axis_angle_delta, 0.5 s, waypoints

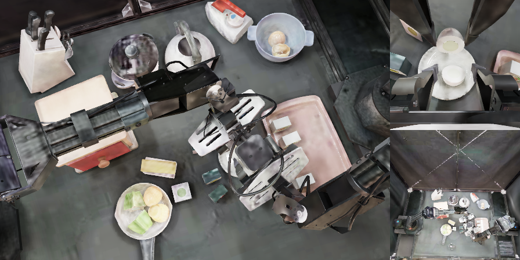R -3 -141 36, 65 14 -75, 36 -92 14, 49. L 27 -118 65, -29 -21 -94, 35 -93 10, 35. Camera -94 -8 709, 25 -6 -97, -30 -95 -2

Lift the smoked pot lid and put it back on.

right position: 2.7 2.8 3.7; rotation: 0.38 0.40 -0.83 31.1; gripper: 5.0
left position: 6.6 7.9 7.2; rotation: 0.18 0.22 0.96 20.5; gripper: 2.4
